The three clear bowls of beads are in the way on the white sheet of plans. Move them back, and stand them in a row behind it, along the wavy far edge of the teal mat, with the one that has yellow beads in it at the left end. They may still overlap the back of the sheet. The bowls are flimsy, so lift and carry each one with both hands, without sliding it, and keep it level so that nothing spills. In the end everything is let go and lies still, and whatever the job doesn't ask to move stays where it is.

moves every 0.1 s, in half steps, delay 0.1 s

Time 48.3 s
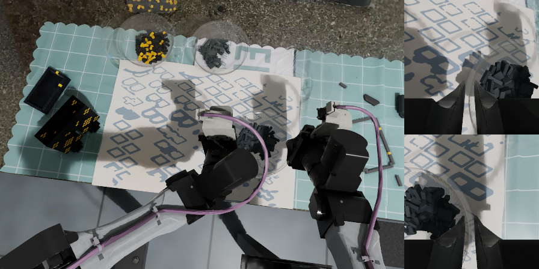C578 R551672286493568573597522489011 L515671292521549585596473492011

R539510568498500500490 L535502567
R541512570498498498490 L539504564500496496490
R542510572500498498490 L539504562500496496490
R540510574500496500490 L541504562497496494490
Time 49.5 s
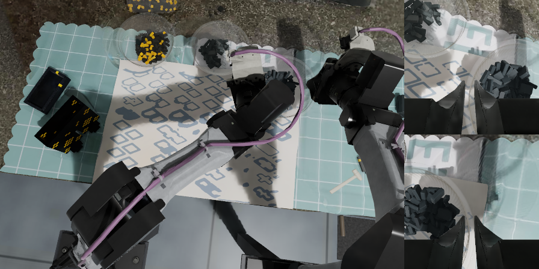C578 R566669324482564575597522504011 L528667325508545589596472506011

R530520555500492498490 L536522536495496494490
R530524555498492498490 L536524538493498495490
R533522563498492498490 L541522544493496495490
R536520573500490498490 L544522556495496494490
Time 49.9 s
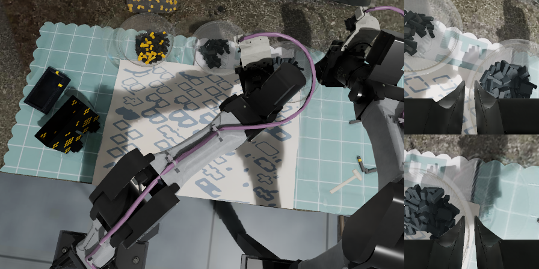C578 R570668335479564574597522509011 L532666334504545589595471511011

R535524571498490498490 L544526554495496494490
R532528561498492498490 L541528548495498494490
R528532557498492498490 L537530546495498494490
R525544548494494501490 L534542541494500497490
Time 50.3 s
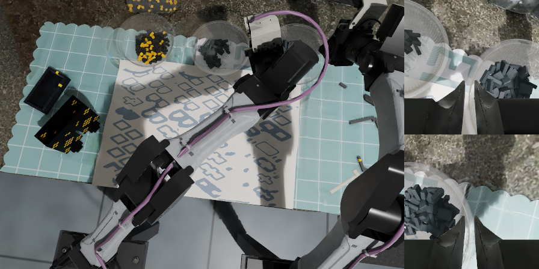C578 R575667347476563574597521514011 L537665345500544590594470514011

R523554544492494501490 L532552539494500497490
R516570522490496503490 L522568522490502501490
R509576505488496503490 L513576509488504503490
R503574492486498505490 L508574499486504505490
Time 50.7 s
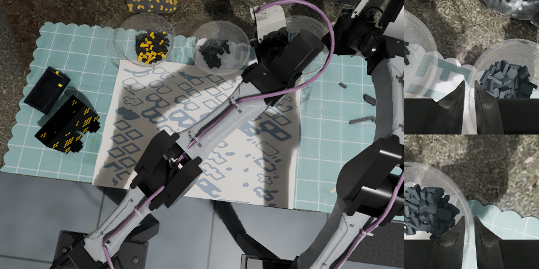C578 R577671354475564573597520515011 L540669351498545589594471517011

R503564492488496505490 L508568497488504503490
R503558492490496503490 L508562495490504503490
R501554492490496503490 L507562493490504503490
R501554492492498503490 L507562493490504503490
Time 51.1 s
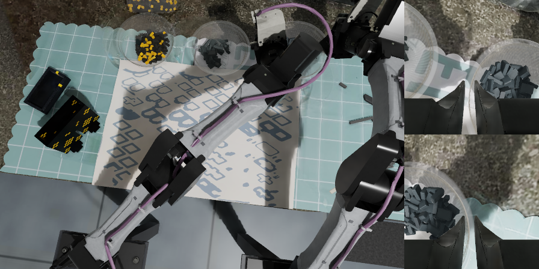C578 R578675354474566571596522515011 L540673351498547588595473517011

R501556492492498503490 L505566493490504503490
R504548496494498503490 L508556497494504499490
R504544500498498502490 L510552499496504498490
R502546496 L508554495494504499490
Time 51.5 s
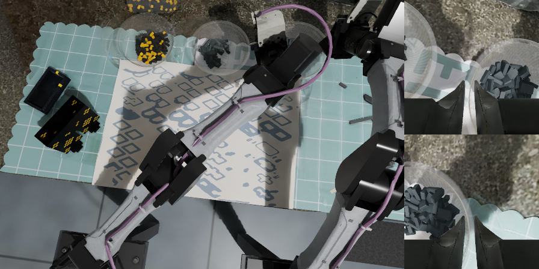C578 R578676354475566571597521515011 L541674351498547588595472517011

R499550492494498503490 L505554493492504501490
R499554488490498505490 L503556490490504503490
R497554488490498505490 L503556490488504503490
R499554488490498505490 L503556490488504503490
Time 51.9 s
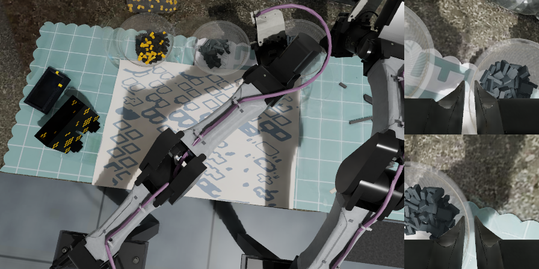C578 R578675355475564572597520516011 L541673352498545589594471516011

R499554488490498505490 L505556489490504503490
R499548488490498503490 L505550491490504503490
R499534488492498503490 L503540492492504501490
R499518492 L504524496494504501490
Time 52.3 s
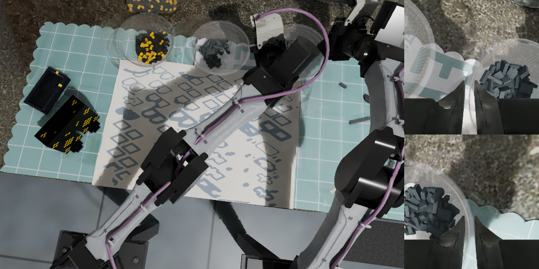C578 R578680354474566570596522515011 L541678351498548588595473517011

R500504496 L504510498
R500496498 L504504500
R500496498
R498496500
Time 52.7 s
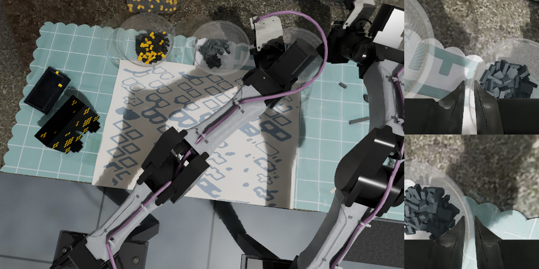C578 R579682354474567569596522515011 L541680351499549587595473516011

R498494500
R496494500
R496494500
R496494502
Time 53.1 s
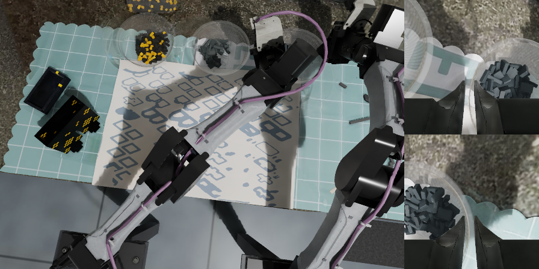C578 R579682353474568569596522515011 L542681351500550587595472516011

R496494502
R496494502
R496494502502500502524 L498498500502500500524
R496494502502500502524 L498498500502500500524
R496494502502500502519 L498498500500500500518
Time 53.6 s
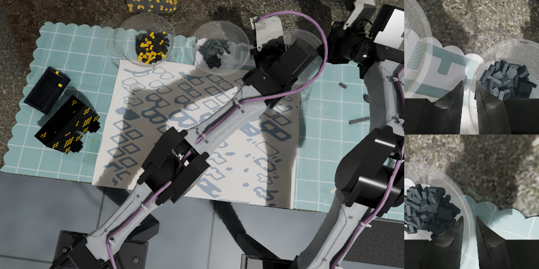C578 R579683353474568569596522515024 L542680351500550587595472516024

R496494502 L496502498
R496494500 L498500498
R498494500
R498496500
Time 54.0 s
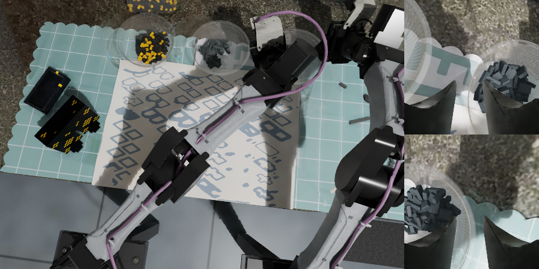C578 R579682354474567569596522515034 L542680351500549587595472516033

R498496498
R500494500
R500494500 L500496500
R500492500 L500496500
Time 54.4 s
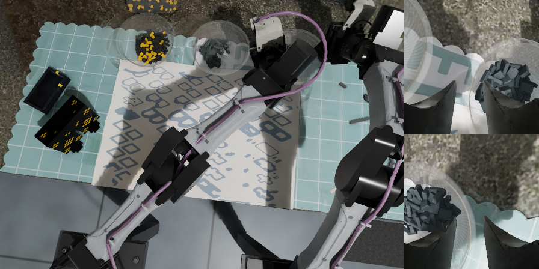C578 R579683353473567569596523515034 L542681351500550587595473516033

R500492500 L500494500
R500492500 L500496500
R500490502 L500496500
R500490502 L500496500
R502490502 L500496500
R502492502 L500496500
R500490502 L500494500
R500492502 L502492500
R500492502 L502494500
R502492502 L500492500
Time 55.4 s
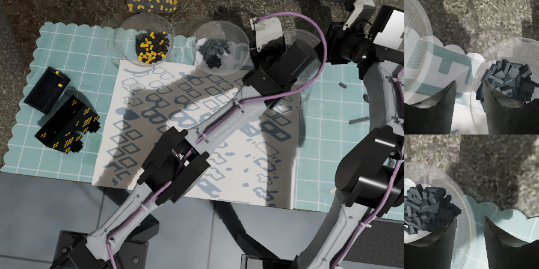C578 R579683353473567569596523515034 L541681350500550587595473516033

R500496500 L500492500
L502494500
L502490502
L502490502
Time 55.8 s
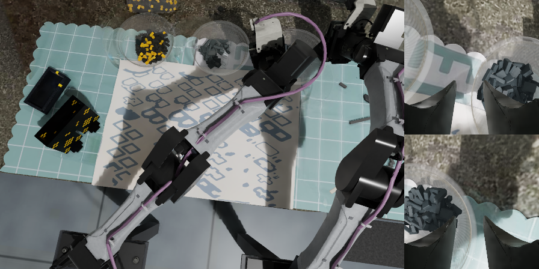C578 R579682354474567569596522515034 L541682350500550586595473516033

L502490502
L502490502
R507472509504500498500 L498462504504498498500
R516442518510500495500 L497434506508498495500
R516402522514500495500 L501388508511500489500
R516374522516500494500 L507342511516500484500
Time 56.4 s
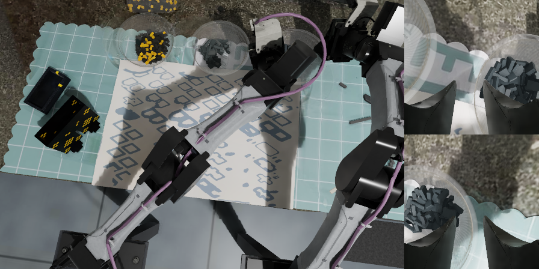C578 R579678354474567570596522515034 L541682350499552586595475516033

R514406515512500495500 L509356511516500484500
R509426485506500497500 L505380491511500489500
R503450451496500500500 L494420464500502500500
R501460432488500503500 L491438453496502504500
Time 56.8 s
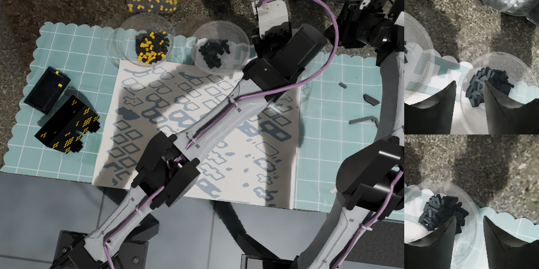C578 R579663354475564572597520516034 L541664350501548588594471515033

R506472427490500503500 L486454441496502504500
R509490435492500503500 L483470437496500504500
R510506443492500501500 L482482444496498504500
R509520455492500501500 L484492459
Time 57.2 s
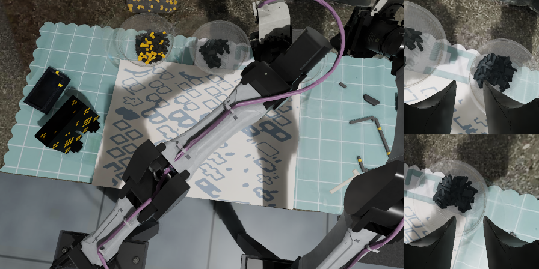C578 R579656343474567570596523514034 L538659340501552585596476514033

R508526463 L485500469
R507524469 L487502475502494500500
R509522473 L490500477502494500500
R510516479498498500500 L494494481504494498500
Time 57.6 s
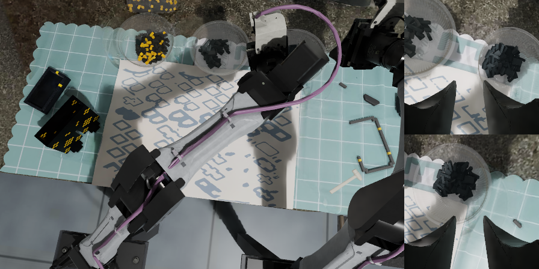C578 R578658337474569568596524513034 L535661335499554584597479514033

R508514483 L497490486506496495500
R510510495502496498500 L502480496507494493500
R510506503504496498500 L504476502509494491500
R511502507506496497500 L507472505511494489500
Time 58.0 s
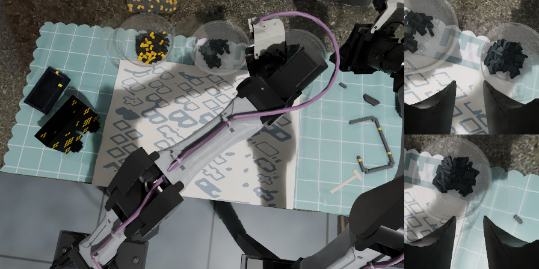C578 R579659335474568568596524513034 L535661333499553585596478514033

R511504505504496498500 L504476504509494491500
R510506503 L500482498506494495500
R510508501 L500486498504494496500
R510508501 L502486498504496496500
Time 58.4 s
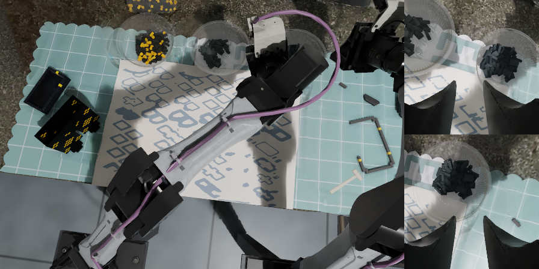C578 R579658336474567569596523515034 L535660334500551586596475515033

R510508501 L502486498504496496500
R510508501 L502486496504496496500
R508508501 L502486498504496496500
R504508502 L500488498
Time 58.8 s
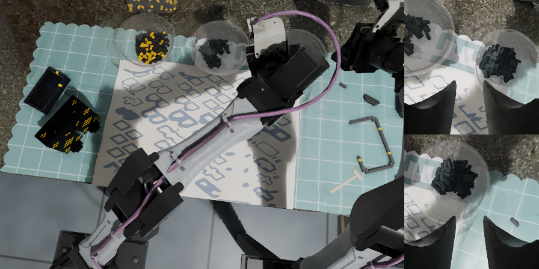C578 R580658336474567569596522515034 L536659334500550586595474515033

R502508502 L498494500
R500508502
R500508502
R500508502 L500504500
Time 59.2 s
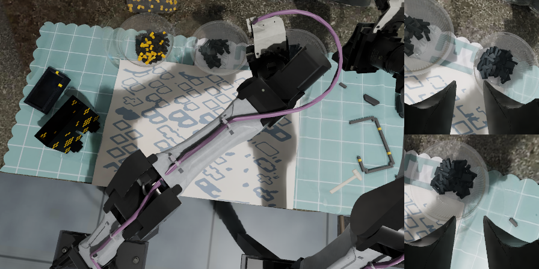C578 R580658336473567569596522516034 L536657334499549587595472516033

R500508502 L500504500
R500508502
R500508502
R500508502
R500508502
R500506502
R500504500
hold
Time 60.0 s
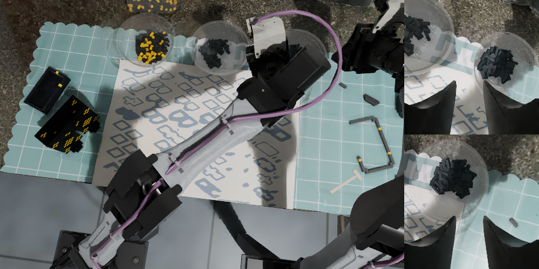C578 R580659336473567569596522516034 L536658334499549587595473516033

hold
hold
hold
hold
